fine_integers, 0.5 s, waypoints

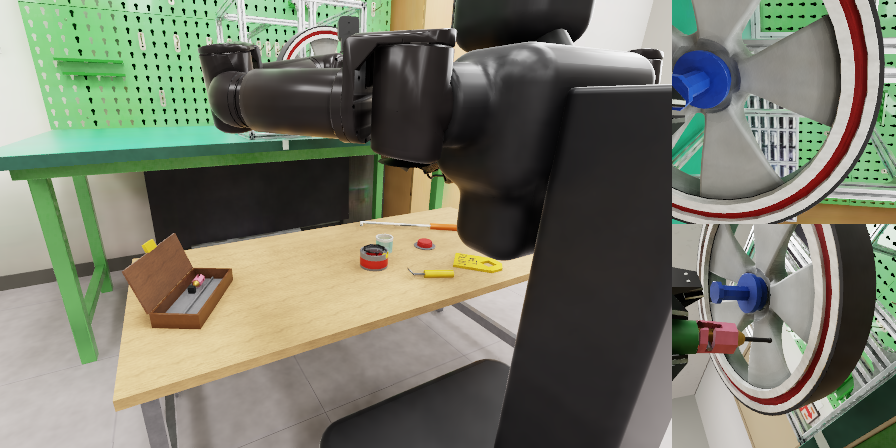R 563 -54 57, 69 58 43, -6 64 -77, 22. L 621 7 177, 95 -32 1, -32 -95 1, 4. Camera -348 493 120, 85 -42 -33, -44 -90 0
56342,-5380,5724,-8550,7347,-2822,2192,62062,675,17652,20375,-3224,20511,386

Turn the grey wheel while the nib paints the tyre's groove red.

56308,-5431,5659,-8557,7367,-2827,864,64159,792,17277,20524,-3179,20517,400
